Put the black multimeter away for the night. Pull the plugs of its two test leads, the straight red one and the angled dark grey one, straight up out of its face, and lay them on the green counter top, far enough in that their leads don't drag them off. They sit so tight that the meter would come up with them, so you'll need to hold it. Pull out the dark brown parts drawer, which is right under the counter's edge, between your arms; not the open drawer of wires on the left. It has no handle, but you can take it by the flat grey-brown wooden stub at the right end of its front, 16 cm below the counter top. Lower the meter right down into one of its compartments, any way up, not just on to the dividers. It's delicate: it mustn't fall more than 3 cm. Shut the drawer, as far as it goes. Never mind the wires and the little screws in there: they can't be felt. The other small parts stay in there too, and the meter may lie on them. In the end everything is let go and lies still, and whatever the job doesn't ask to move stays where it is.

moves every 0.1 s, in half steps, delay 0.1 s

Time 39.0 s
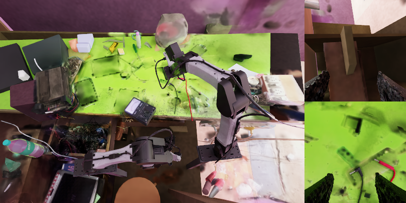C563 R519682393483589542593499538060 L527741315554540574482591464070

L524536543526498503500
L516522542518498502500
L514510542512498499500
L516506544507498495500
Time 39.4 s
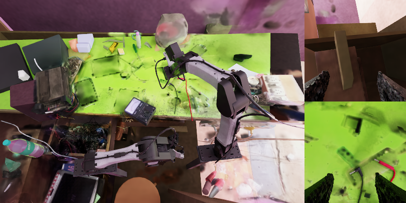C563 R519682393483589542593499538060 L531746321552535578479594472070

L509510531504498496500
L506516523
L506520517
L508522519
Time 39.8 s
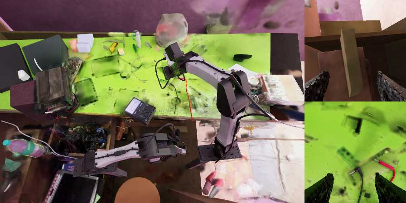C563 R519682393483589542593499538060 L533745326551532580481595474070

L506524521
L504526517
L505528515498506502500
L503530512498506504500
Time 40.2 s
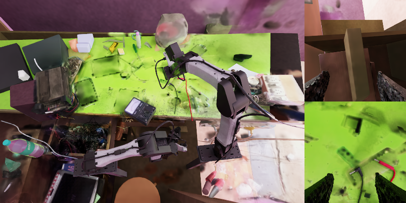C563 R519682393483589542593499538060 L534744329551531581483595474070

L501530508498506504500
L500530502498506504500
L498530498498506504460
L498530498500506504460
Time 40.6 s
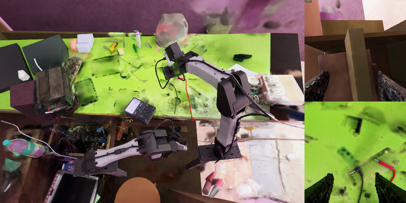C563 R519682393483589542593499538060 L535744330551531580483595474050

L498530500500504504460
L504510504502502496469
L504508502500502496470
L504510504500502500471
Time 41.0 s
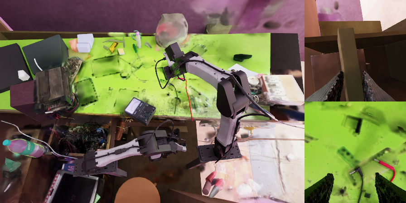C563 R519682393483589542593499538060 L534747330552532579482595473029

L504510504500502502471
L502510504
L502508504
L502508504
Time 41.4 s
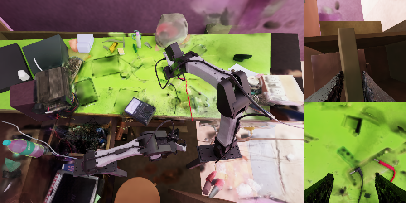C563 R519682393483589542593500538060 L534746330552532579483595473029

L502510504
L502510504
L502510504
L504508504
L502510504
L501508486
L501508468
L498508440
L494510417
L492510393
L490508378
L488508378499504506490
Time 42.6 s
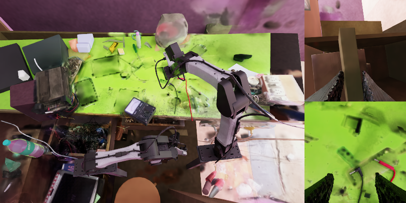C563 R519682392483589542593500538060 L534746320551530581484595474029

L489508382499504506490
L488508392499504508490
L489506404497504508490
L490506417497506510490
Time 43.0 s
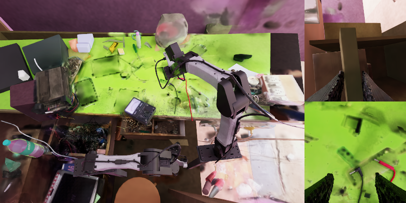C563 R519682392483589542593500538060 L533746305551528581486596476028

L492506441495506510490
L491506449497506510490
L493506453497506510490
L491506451497506510490
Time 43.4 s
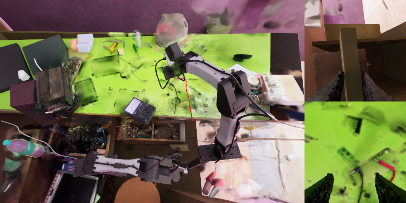C563 R519682392483589542593500538060 L533746299551528581486596476028

L493506451497506510490
L493506453497506510490
L492506457497506512490
L492506459497506512490
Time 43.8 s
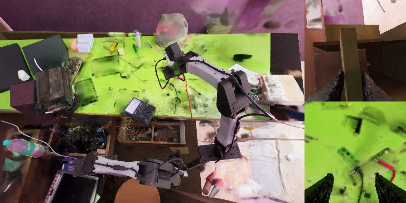C563 R519682392483589542593500538060 L532746295551528581486596476028

L494504459497506510490
L493504465497506510490
L495504469497506510490
L494504475497506510490
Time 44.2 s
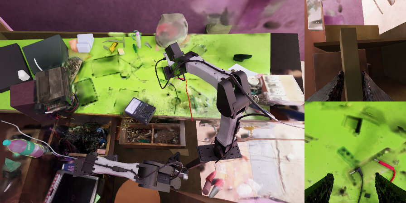C563 R519682392483589542593500538060 L532746293551528581486596475028

L494504477497506510490
L494504477497506510490
L494504477497506510490
L494504481497506510490
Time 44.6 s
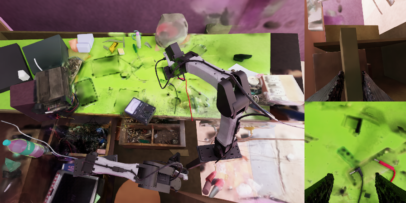C563 R519682392483589542593500538060 L532746292551529581486596475028

L493504487499504510490
L497504494499504510490
L498502496501504508490
L500502498501504506490
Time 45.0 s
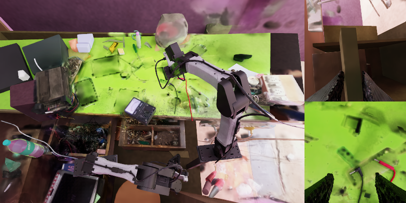C563 R519682392483589542593500538060 L532746290551530580486595473028

L500502498503504506490
L500502500503504506490
R497498486505496494500 L500502500503504506490
R495498469511492487500 L500502500503504506490
R491492445520486476508 L500502500503504506490
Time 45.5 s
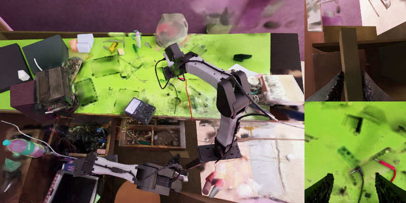C563 R518683391484590541592499539060 L532746290552530580486595473028

R492470435531482469508 L500502500503502506490
R494442439544478466509 L500502500503502506490
R497430447550478465505 L500502500503502506490
R501438450550480463508 L500502500503502506490
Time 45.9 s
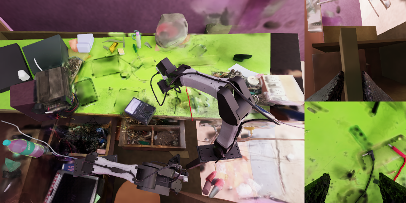C563 R514686375492588547584480551072 L532746290552531580486595473028

R505448448548482461506 L500502500503502506490
R507452446548484461508 L500502500504502504490
R507450446548484461505
R505450448548484461506
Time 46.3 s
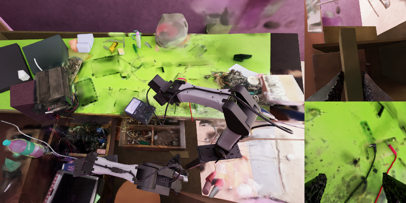C563 R511686361501580560569456557082 L532747290552531580484595474028

R505450448548484463500
R507454446548486463505
R509456445548486461500
R507458444548486461500
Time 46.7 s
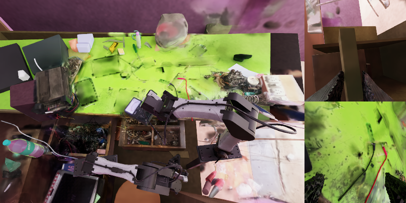C563 R507684349504567574551435556088 L532747290552531580484595474028

R512468441546488458500
R518482439545490454500
R522492440545490450500
R519498450545490450506 L496502502
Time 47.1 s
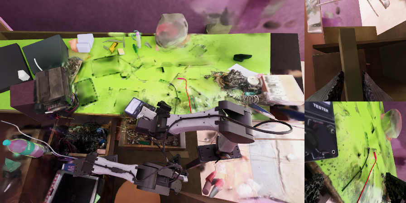C563 R503685336504553585533419549088 L532747290552531580483595474028

R512496459547488452506
R500506480542490462500
R493510493537492473500
R492510503530494481500
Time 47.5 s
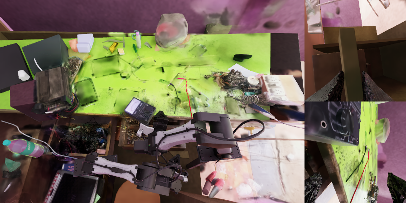C563 R503693329507539592512408538093 L532747290552531580483595474028

R493492507525496486500
R489490509521494490500
R485490509519494492500
R485496509519494492500
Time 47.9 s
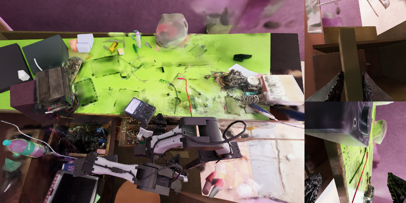C563 R503697329507534594508406534093 L532747290552531580483595474028

R485498509517494492500
R483494506517494492500
R481490506517492494500
R483490506517492492500
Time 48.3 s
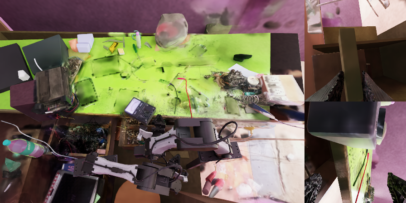C563 R502701330507532594506405532093 L532747290552531579483595474028

R483490506517492492500
R487490507515494489500
R489486507515494489500
R491478507513494491500
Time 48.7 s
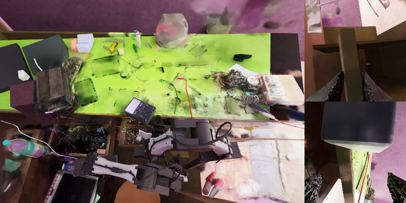C563 R501703330507531595504405531093 L532747290552531579483595474028

R489474505513496493500
R491474505513496493500
R493474505513496493500
R497478506513496491500
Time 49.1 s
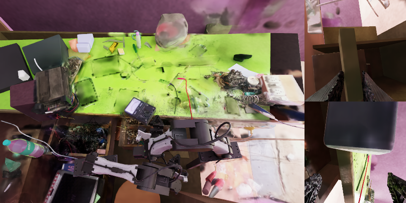C563 R500702330505529596505404529093 L532747290552531579483595474028

R502484504509498491500
R504488502505498490500
R504494500503500492500
R506500501
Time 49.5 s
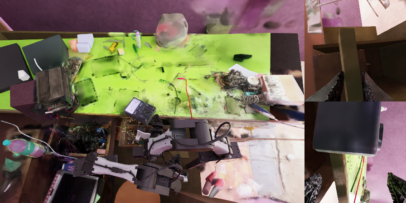C563 R500700331505525597502403525093 L532747290552531579483595474028

hold
hold
hold
hold
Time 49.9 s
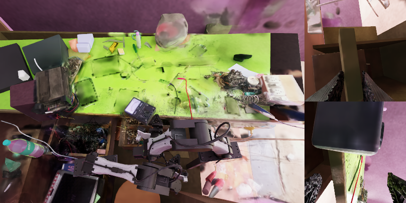C563 R500700331505524597499403524093 L532747290552531579483595474028

hold
R484502502
R465502507502504504500
R441500512504506504500
R436498518506506503500
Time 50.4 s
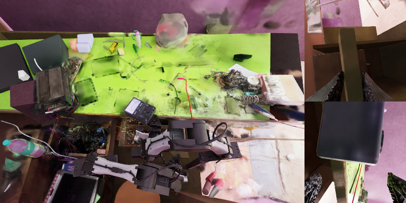C563 R496700330505524597501403524093 L532747290552531579483595474028

R452496517506506501500
R468494521506506497500
R475494526504506496500
R479494526504506496500
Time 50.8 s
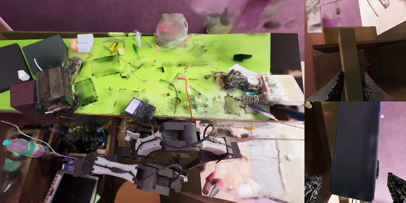C563 R485701331506522597503402522093 L532747290552531579483595474028

R486494523504504496500
R488496521
R490498519
R488498521
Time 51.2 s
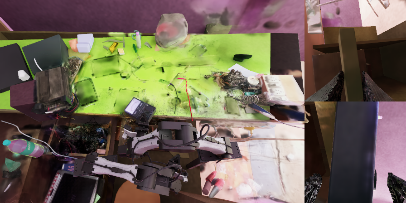C563 R482700333507521598503402521093 L532747290552531579483595474028

R486498521
R486498523
R486500521
R490500519
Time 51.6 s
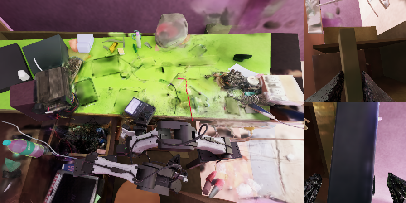C563 R480700334507521598501402521093 L532747290552531579483595474028

R492500515
R495500514500502502460
R495500514500502504460
R495502514500502504460
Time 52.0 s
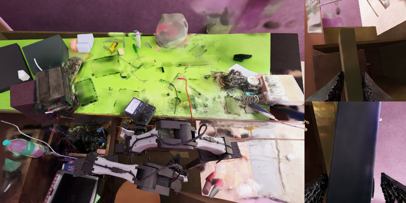C563 R480700334507521598500402521055 L532747290552531579483595474028

R495500514502502504460
R497506512496504504460
R501514506492504501460
R502516502492502499460
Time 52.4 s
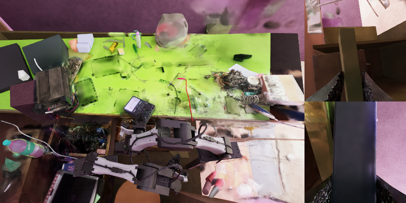C563 R479698336507517598503401517050 L532747290552531579483595474028

R504516498492502499460
R504516498492502497490
R506514497492502497490
R504514498494500497490
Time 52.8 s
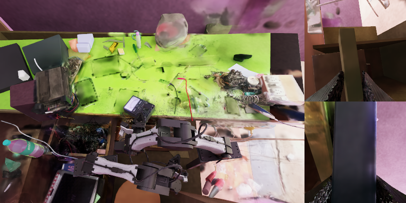C563 R478698336507517598503401517050 L532747290552531579483595474028

R504514496494500497490
R504512496494500497490
R506512497494500497490
R506512497494500497490
R506512497494500497490
R511492491494500497490
R515472487494500497490
R522438478494500497490
R531406469494500495490
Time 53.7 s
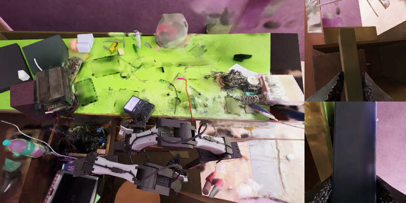C563 R479698336508518598503402518050 L532747290552531579483595474028

R540392462484500498490
R541386456478496504490
R539388452473492509490
R539392454473488513490
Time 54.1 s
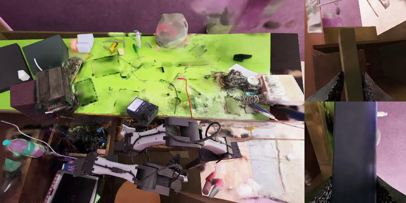C563 R485692331511537592503407537049 L532747290552531579483595474028

R536396457472488515490
R534400461474488518490
R532406465474488520490
R535410467474488522490
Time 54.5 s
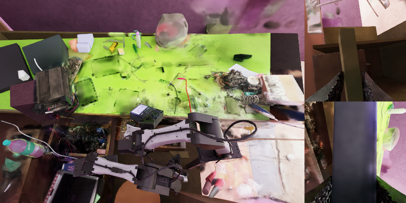C563 R491685323506561579505421561049 L532747290552531579483595474028

R539420472474490522490
R541428476474490522490
R544440482474492522490
R548450487472494521490
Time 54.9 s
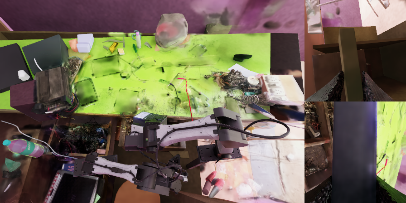C563 R497682315498579561505439579049 L532747290552531579483595474028

R549460497472496523490
R546468501471498525490
R542480502469498527490
R536488502469496531490
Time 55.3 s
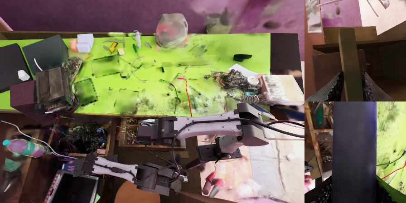C563 R508683312497592539505461592049 L532747290552531579483595474028

R532494503469496533490
R528496501469496533490
R522498502468494535490
R516500502466494535490
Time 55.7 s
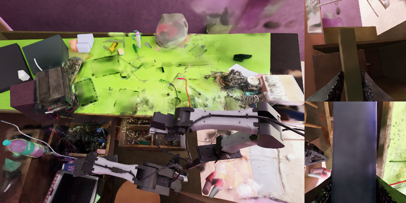C563 R518688311492599515508486599049 L532747290552531579483595474028

R509510507475494532490
R499516512485492529490
R486512515495492528490
R478508522506494525490
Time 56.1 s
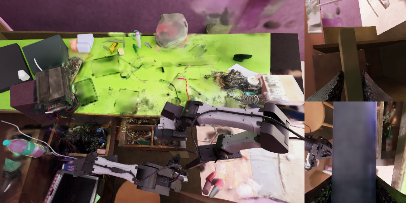C563 R524695310487599495508506600049 L532747290552531579483595474028

R471502527512496523490
R471504531516498520490
R475504532516502518490
R479506530517502514490
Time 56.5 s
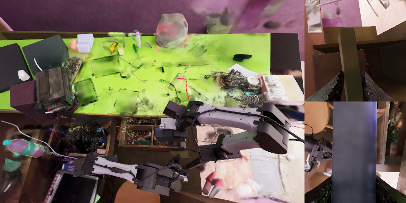C563 R523698310483598493505508600049 L532747290552531579483595474028

R479504530515504514490
R479504530515504512490
R481502532515504512490
R481500530515504512490
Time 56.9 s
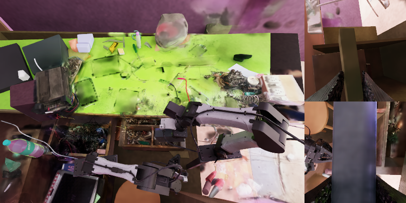C563 R523701311482598493505508600049 L532747290552531579483595474028

R481494528515504512490
R481490526515504512490
R482488524515504512490
R484488523515504512490
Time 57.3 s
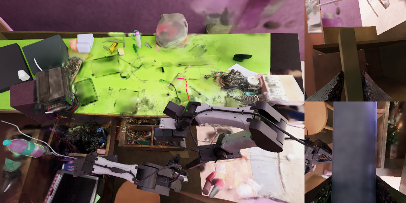C563 R522702312481598493504508600049 L532747290552531579483595474028

R486488523515504510490
R486488523515504510490
R486486523515504510490
R490486521513504507490
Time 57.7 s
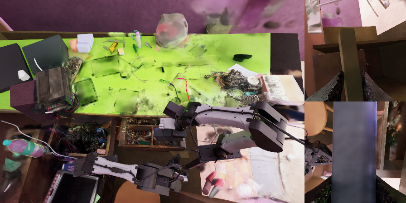C563 R521702313479598495504506600049 L532747290552531579483595474028

R494486516512504505490
R497490510508502503490
R499496506
hold
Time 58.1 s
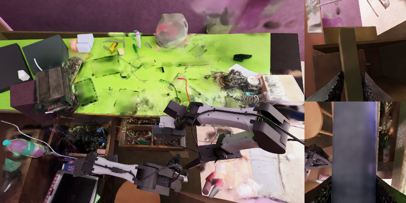C563 R521700315477597500505501600049 L532747290552531579483595474028

hold
hold
hold
R498504498
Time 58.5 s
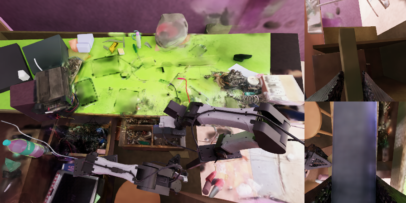C563 R521700315477597500505501600049 L532747290552531579483595474028

R498510498
R496516498
R496520500
R496520500
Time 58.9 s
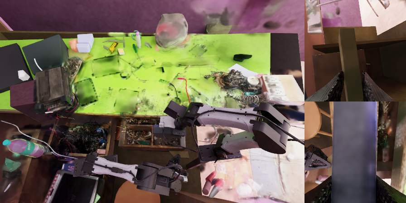C563 R521701315476597501506501600049 L532747290552531579483595474028

R494524499498500498490
R496528500
R496528498
R496528498498500496490
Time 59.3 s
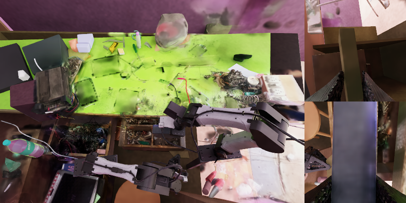C563 R520703315476597501507500600049 L532747290552531579483595474028

R494526497
R494526495
R494528495
R494528495
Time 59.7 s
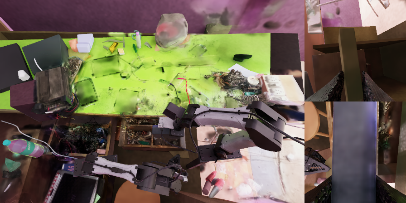C563 R519705315476597501507500600049 L532747290552531579483595474028

R494528495499498494490
R494528495
R492528495
R494526497
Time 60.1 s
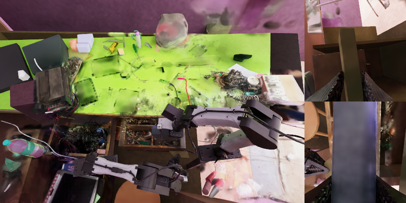C563 R518708315477597501507501600049 L532747290552531579483595474028

R492526497
R494528495
R494528495
R497528494
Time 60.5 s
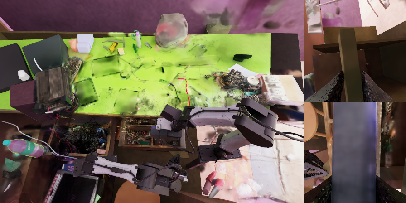C563 R517710316477597501507500600049 L532747290552531579483595474028

R499530494498498498490
R499528494
R501530494498498502490
R500528496
